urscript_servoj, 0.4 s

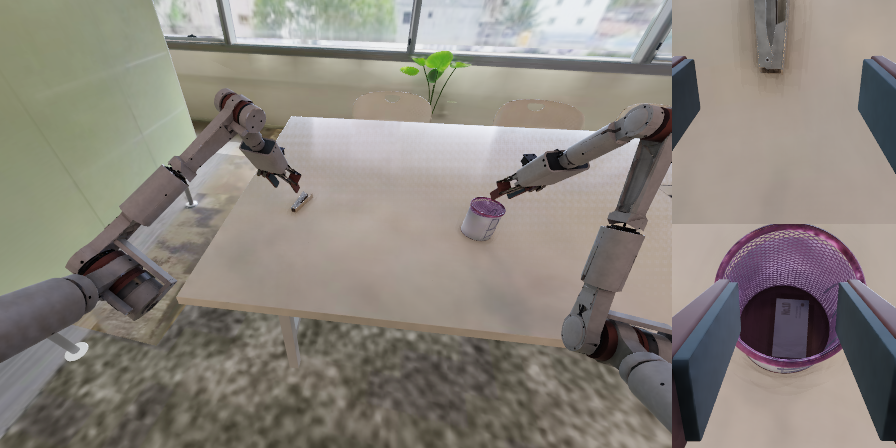R joints 152 -76 -79 -88 13 117 -16, 717 -424 158, 59 7 -80, 12 -99 0, 37. L joints -149 -92 132 -73 -27 91 -21, 814 136 122, 46 -19 -87, -40 -92 -1, 59. Torso joints 633. Base. Head 0 40. Camera 111 1 569, 77 -1 -64, -1 -100 0
servoj([2.6576, -1.3303, -1.3836, -1.5338, 0.2265, 2.0351, -0.2760]) # right
rq_move(135) # right
servoj([-2.6088, -1.6124, 2.2971, -1.2716, -0.4770, 1.5888, -0.3590]) # left
rq_move(62) # left
set_torso([0.633])
set_base([0.000, 0.000, 0.0000])
set_head([0.0000, 0.7008])

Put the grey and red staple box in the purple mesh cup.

servoj([2.6317, -1.3277, -1.3677, -1.5955, 0.2402, 2.0386, -0.2680]) # right
rq_move(136) # right
rq_move(58) # left
set_base([0.000, 0.000, -0.0003])
set_head([0.0000, 0.6986])
